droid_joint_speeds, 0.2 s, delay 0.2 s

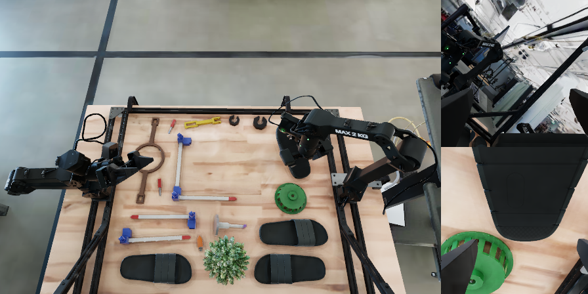R joints -33 85 53 -68 -3 38, 102 -289 91, -13 -9 -99, 31 -95 4, 80. L joints 1 1 5 16 1 -49, 0 238 303, -1 -94 35, -65 27 71, 80. Camera -294 14 1054, 43 0 -90, 1 -100 0

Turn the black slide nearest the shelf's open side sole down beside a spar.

[-0.02, 0.02, -0.11, 0.13, 0.01, -0.02, 0.00, 0.00, 0.00, 0.00, 0.00, 0.00, 0.00, 0.00]
